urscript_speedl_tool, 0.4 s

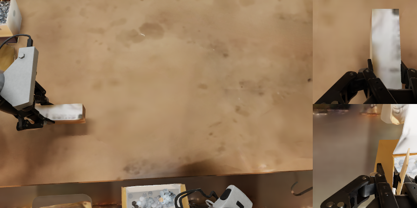R 66 872 69, -36 90 25, -93 -34 -14, 14. L -279 774 303, 43 90 2, 6 -1 -100, 41. Camera 851, 0 92 39, 100 0 0

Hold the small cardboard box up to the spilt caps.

speedl(in_tool([-0.035, 0.042, -0.119, 0.00, -0.01, 0.00]), a=5) # right
rq_move(215) # right
speedl(in_tool([0.000, 0.000, 0.000, 0.00, 0.00, 0.00]), a=5) # left
rq_move(251) # left
